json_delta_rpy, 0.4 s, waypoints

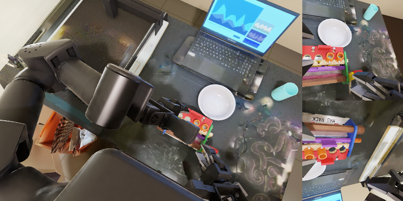R 261 -140 214, 57 54 -62, 75 -3 66, 32. L 319 -13 290, 36 -49 -79, -92 -3 -39, 35. Camera 166 16 899, 24 13 -96, 49 -87 0

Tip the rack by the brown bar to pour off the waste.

{"right": {"position": {"x": 11.9, "y": -11.7, "z": 15.1}, "rotation": {"roll": 1.0, "pitch": 7.2, "yaw": 0.4}, "grip": 0.29}, "left": {"position": {"x": -22.9, "y": 3.5, "z": -13.5}, "rotation": {"roll": 0.1, "pitch": -8.2, "yaw": -1.5}, "grip": 0.34}}
